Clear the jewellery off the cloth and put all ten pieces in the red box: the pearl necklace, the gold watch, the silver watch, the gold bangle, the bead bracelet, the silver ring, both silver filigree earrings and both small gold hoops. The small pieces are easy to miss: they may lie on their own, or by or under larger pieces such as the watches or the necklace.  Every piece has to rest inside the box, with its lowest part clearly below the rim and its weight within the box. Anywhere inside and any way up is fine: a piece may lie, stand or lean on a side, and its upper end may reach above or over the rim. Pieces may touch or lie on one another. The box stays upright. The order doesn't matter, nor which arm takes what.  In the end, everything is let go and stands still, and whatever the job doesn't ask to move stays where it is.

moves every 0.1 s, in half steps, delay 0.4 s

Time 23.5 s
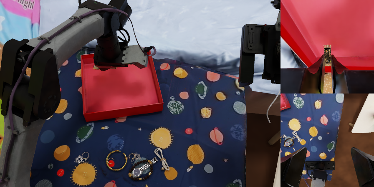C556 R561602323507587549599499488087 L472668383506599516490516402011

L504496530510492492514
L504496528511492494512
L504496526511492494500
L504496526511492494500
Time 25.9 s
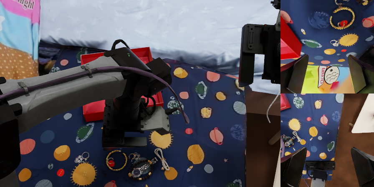C556 R561602323507587549599499488087 L481656312489599495501495400079

L540520514510488479500
L533510511506492482500
L528508508505492487500
L524504505504494489500
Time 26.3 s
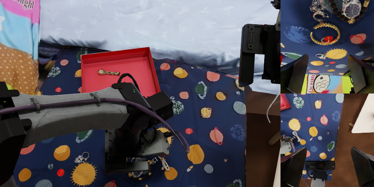C556 R561602323507587549599499488087 L481668307491600497508497400079

L519502504502494489500
L519502502502494491500
L517500502502494491500
L517500502502494491500
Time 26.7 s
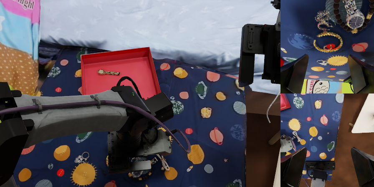C556 R561602323507587549599499488087 L483669308495600499509499400079

L517500502502494491500
L517500502502494491500
L517500502502494491500
L517500502502494491500
L515498503500496492500
L513498501501498494500
L508498498
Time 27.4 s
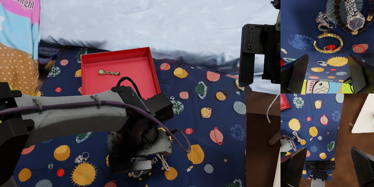C556 R561602323507587549599499488087 L483669308495600499510499400079

L508498498
L505496497
L505496497
L505496497
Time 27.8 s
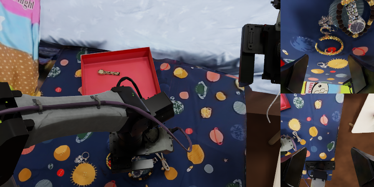C556 R561602323507587549599499488087 L484670309497600500511500401079

L505496497
L505496497
L505496497
L506496499
L504496499
L504496499
L504496499
L504496501
